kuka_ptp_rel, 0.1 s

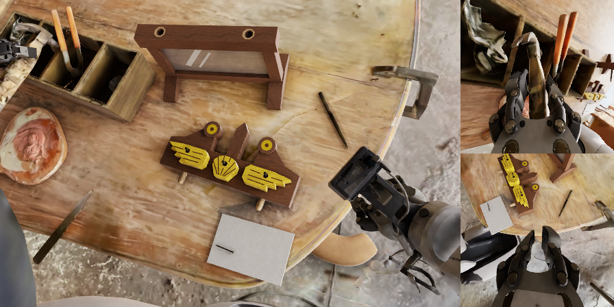R joints 0 -12 -23 -121 -25 -11 16, 363 -151 148, 36 68 -64, 88 -47 0, 14. L joints 14 -31 -3 -30 -25 -25 -54, 518 591 134, 49 -23 -84, 17 -92 35, 34. Camera 179 -161 851, 26 30 -92, 27 -94 -23

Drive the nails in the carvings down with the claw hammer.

R: GRIP(13.8)
L: PTP_REL {A1 -0.18, A2 0.42, A3 -0.03, A4 -0.42, A5 0.05, A6 0.12, A7 -0.11}
L: GRIP(0.0)
